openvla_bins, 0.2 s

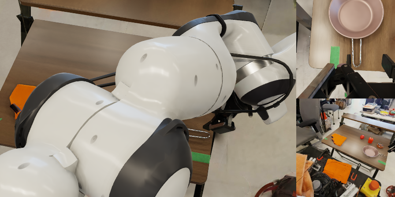R 153 47 1007, -44 42 80, 16 -83 53, 55. Camera 987, 0 -52 -85

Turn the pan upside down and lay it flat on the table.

132 140 140 130 126 130 158
